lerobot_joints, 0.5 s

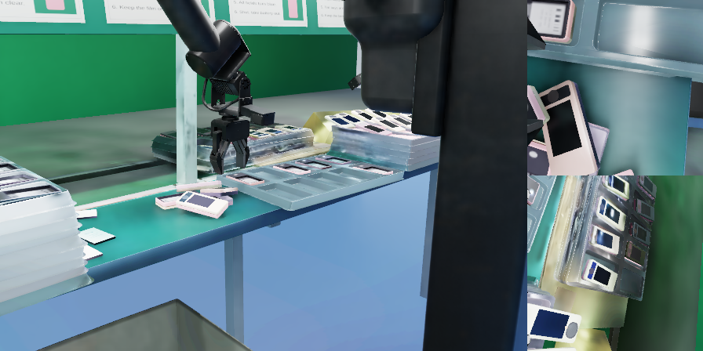R joints 23 -9 -26 -151 12 70 50, 358 -337 232, 79 20 -58, 25 -97 1, 107. L joints 77 143 33 -114 -23 -3 -39, 335 183 71, 5 -1 -100, -5 100 -2, 66. Camera -628 980 384, 70 -66 -26, -69 -73 0
{"right_j1.pos": 23.1, "right_j2.pos": -9.0, "right_j3.pos": -25.9, "right_j4.pos": -151.3, "right_j5.pos": 11.5, "right_j6.pos": 70.2, "right_j7.pos": 50.1, "right_grip.pos": 100, "left_j1.pos": 76.8, "left_j2.pos": 143.0, "left_j3.pos": 33.2, "left_j4.pos": -113.9, "left_j5.pos": -23.1, "left_j6.pos": -3.2, "left_j7.pos": -39.3, "left_grip.pos": 62}

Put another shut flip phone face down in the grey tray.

{"right_j1.pos": 23.1, "right_j2.pos": -9.0, "right_j3.pos": -25.9, "right_j4.pos": -151.3, "right_j5.pos": 11.5, "right_j6.pos": 70.2, "right_j7.pos": 50.1, "right_grip.pos": 100, "left_j1.pos": 70.5, "left_j2.pos": 131.4, "left_j3.pos": 23.0, "left_j4.pos": -121.5, "left_j5.pos": -29.7, "left_j6.pos": 0.8, "left_j7.pos": -36.5, "left_grip.pos": 62}
